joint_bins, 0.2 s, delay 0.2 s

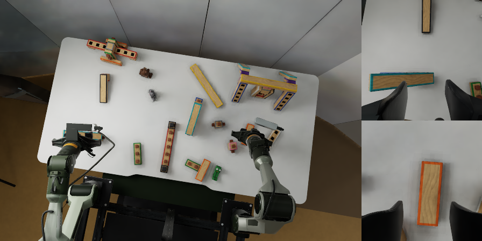R joints 4 104 -46 -16 19 24, 338 -294 70, 28 -4 -96, -9 -100 2, 47. L joints 8 52 -38 1 52 0, 215 341 228, 45 11 -89, 17 -99 -4, 46. Camera 210 -23 1295, 11 2 -99, 18 -98 0

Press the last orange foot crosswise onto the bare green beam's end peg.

127 131 129 124 126 135 123 128 128 128 128 128 128 117
